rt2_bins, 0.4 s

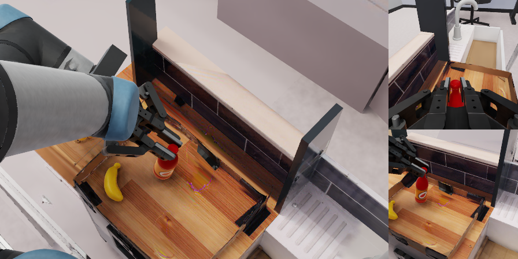R 266 86 119, 28 -81 -51, -95 -31 -2, 15. Camera 35 -192 852, 34 32 -89, 69 -72 0

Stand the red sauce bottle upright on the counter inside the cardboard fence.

0 128 128 127 113 123 128 254
